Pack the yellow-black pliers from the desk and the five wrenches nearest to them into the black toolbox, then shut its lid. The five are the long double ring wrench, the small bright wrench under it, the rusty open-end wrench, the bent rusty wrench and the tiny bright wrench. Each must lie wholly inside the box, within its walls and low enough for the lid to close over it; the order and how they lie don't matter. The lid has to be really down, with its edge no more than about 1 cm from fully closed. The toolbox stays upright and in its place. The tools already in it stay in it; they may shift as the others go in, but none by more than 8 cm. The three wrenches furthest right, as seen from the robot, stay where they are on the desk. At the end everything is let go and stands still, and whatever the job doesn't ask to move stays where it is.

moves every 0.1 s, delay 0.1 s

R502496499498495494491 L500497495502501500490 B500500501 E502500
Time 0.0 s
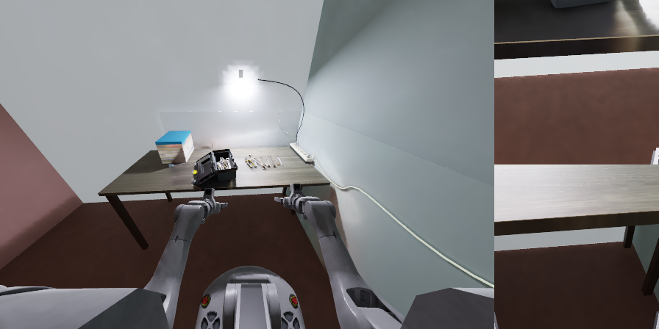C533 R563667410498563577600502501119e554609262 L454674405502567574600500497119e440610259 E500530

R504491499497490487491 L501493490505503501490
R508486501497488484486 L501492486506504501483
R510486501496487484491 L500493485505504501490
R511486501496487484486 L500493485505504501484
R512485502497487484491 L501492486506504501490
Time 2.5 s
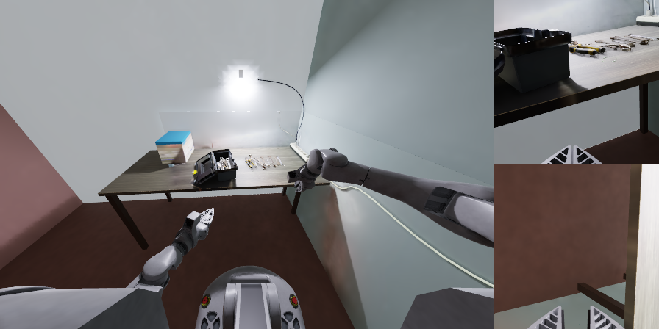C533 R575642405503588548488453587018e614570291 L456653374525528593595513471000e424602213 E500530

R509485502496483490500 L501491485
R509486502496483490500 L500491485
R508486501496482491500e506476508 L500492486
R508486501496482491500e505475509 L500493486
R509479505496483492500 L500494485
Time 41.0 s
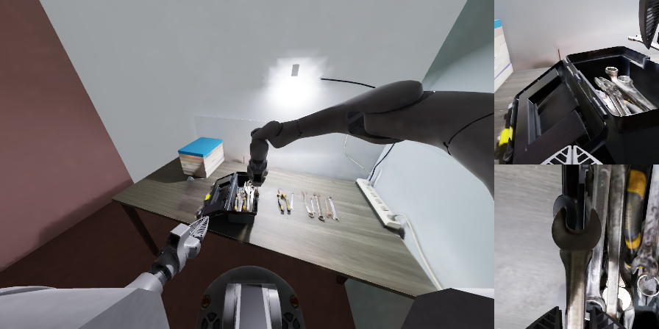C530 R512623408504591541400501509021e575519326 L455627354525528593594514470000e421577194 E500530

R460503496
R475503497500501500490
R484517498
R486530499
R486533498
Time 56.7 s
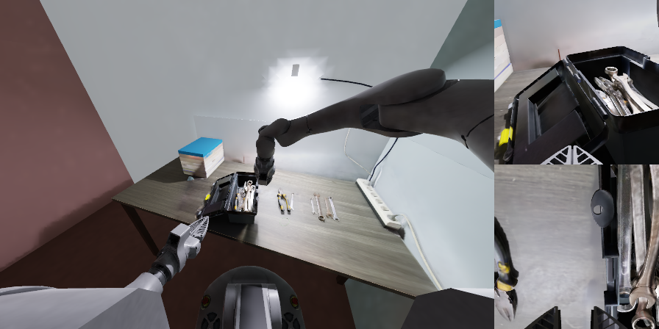C530 R523620407508591540402500519023e581515324 L455627354525528593594514470000e421577194 E500530

R498499498
R498499498
hold
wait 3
R512509507500501500500e504505500
R544531520499504502500e514518497
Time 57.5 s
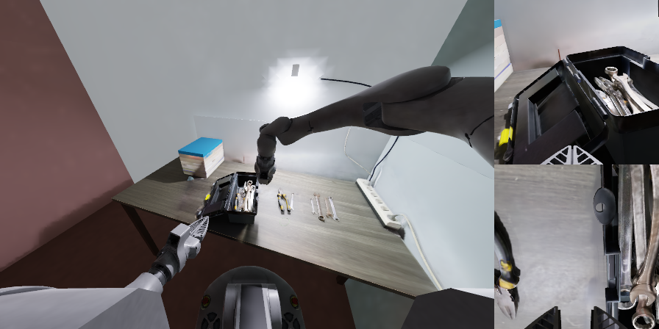C530 R524619407507591540402500519023e583515324 L455627354525528593594514470000e421577194 E500530

R587558529497508502500e525534493
R619575521495510500500e530542488
R622574503494510499500e528539486
R589553492495507499500e520527488
R541524494498503499500e509513494
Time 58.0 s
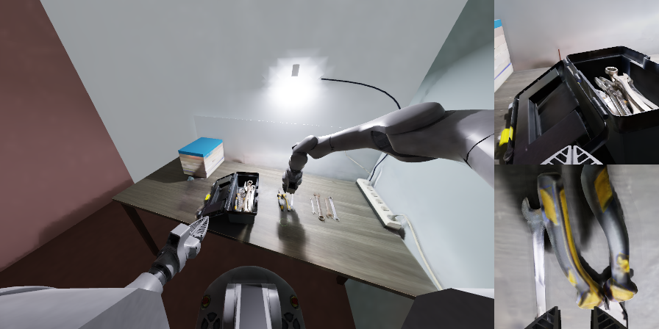C530 R567646415510594534405499531023e593527320 L455627354525528593594514470000e421577194 E500530

R511507498
R503503500
R502502500
R502502501
R501502501
R501502501
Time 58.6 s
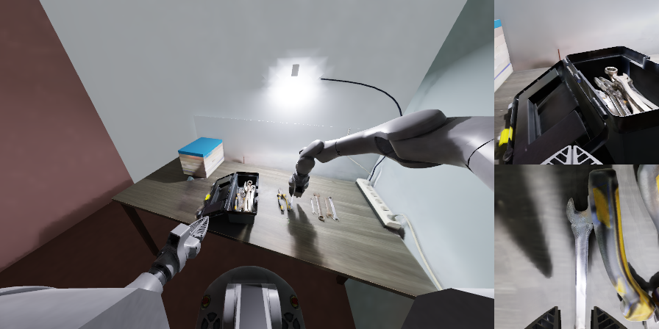C530 R573650413511594532405500532023e595530318 L455627354525528593594514470000e421577194 E500530

hold
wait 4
R498505503
R497511506
R496516505
R496517501
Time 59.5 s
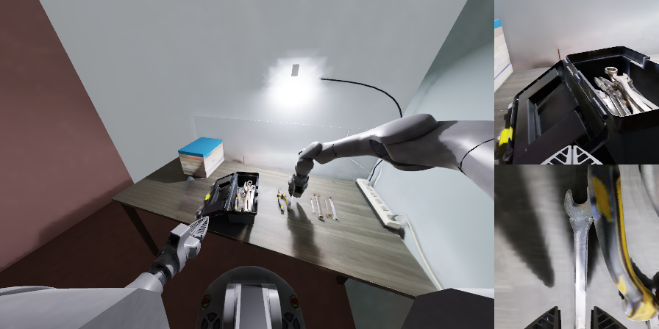C530 R574652416512594533405500533023e593533319 L455627354525528593594514470000e421577194 E500530

R497513498
R498509498
R498506499
R498504498
R498503498
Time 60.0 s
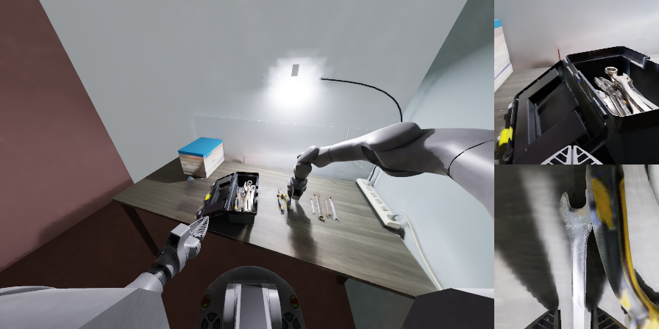C530 R574657416512594533405500533023e591536319 L455627354525528593594514470000e421577194 E500530

R498502499
R498502499
R498502498
R498502498
R498502499
R499502499499500500496
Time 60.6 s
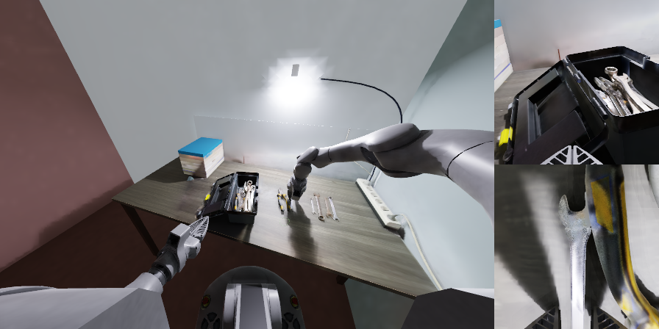C530 R573658416512594533405500532023e590537319 L455627354525528593594514470000e421577194 E500530

R499502499
R499502499500500500489
R499501499500500500492
R500501499500500500485
R500501499499500500487
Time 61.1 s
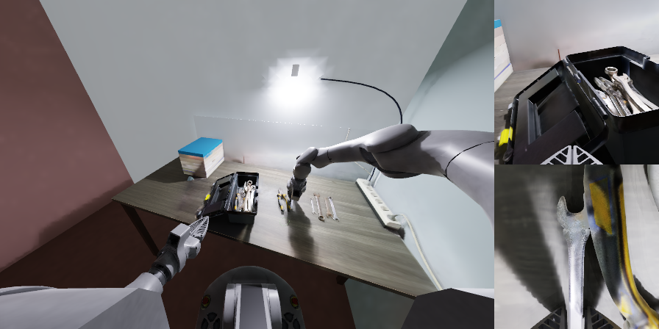C530 R573658416512594533405501532013e590537319 L455627354525528593594514470000e421577194 E500530

R502499498499500500488
R503498497500500500488
R506497497500500500488
R510496498
R510490500
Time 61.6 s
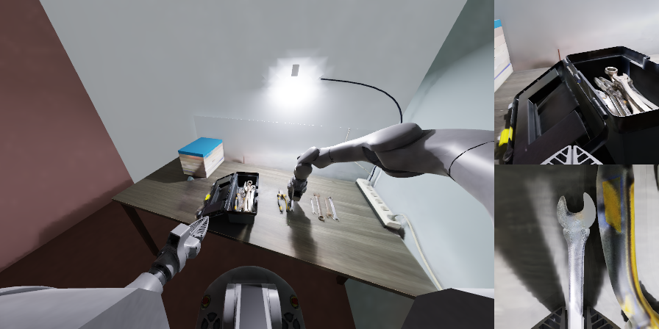C530 R574658414511594532405500532012e591536319 L455627354525528593594514470000e421577194 E500530

R507486500
R505479501
R504475500
R503483501
R502493500
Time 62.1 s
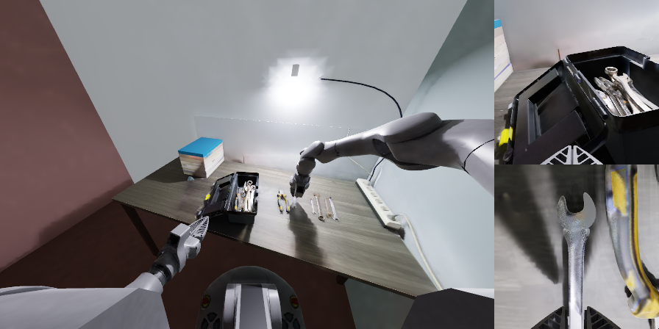C530 R576650415512594533405501532012e595531318 L455627354525528593594514470000e421577194 E500530

R502499499
R502499499
R502499499
R502499499
R502500499
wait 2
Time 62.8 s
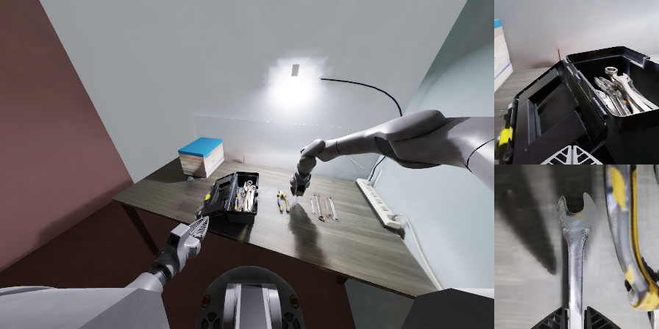C530 R576649414512594533405501532012e595530318 L455627354525528593594514470000e421577194 E500530

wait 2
R489492499500499500490
R478484498501498500490
R464472501502497500490
R456465502503496499490
R451462503503496499490
R450463502503496499490
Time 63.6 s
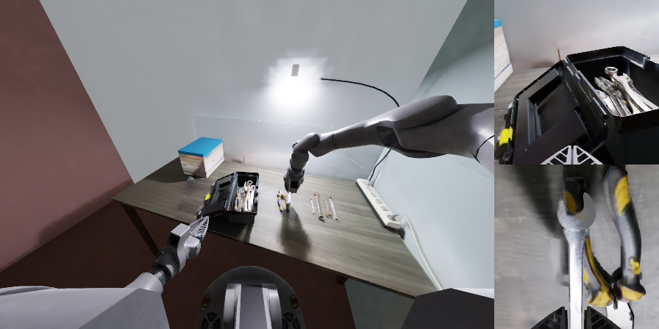C530 R563639412512593534404503528012e594524319 L455627354525528593594514470000e421577194 E500530

R455469503503496499490
R460476502503496500490
R463479502503497500490
R476486502
R473491502502498500490
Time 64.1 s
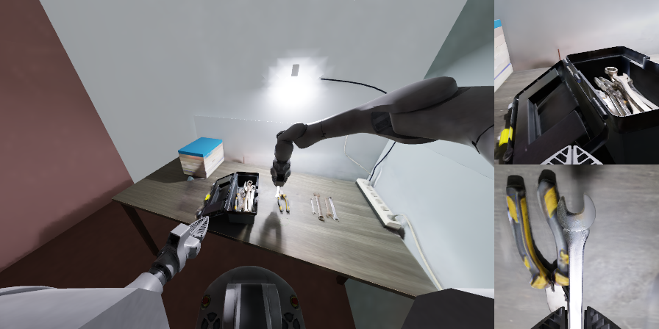C530 R545627412512592537403503522012e588517322 L455627354525528593594514470000e421577194 E500530

R466493501501498500490
R457492499501497500490
R474496500
R474499500501498500490
R467499500502498500490
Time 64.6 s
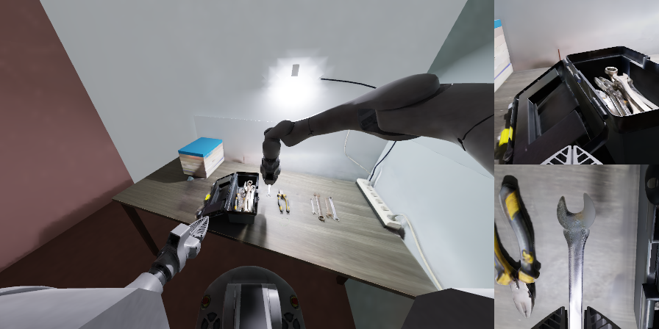C530 R531624411512591539402504519012e581516324 L455627354525528593594514470000e421577194 E500530

R459499499
R473501499
R473501499501499500490
R466500499501498499490
R458500498501497500490
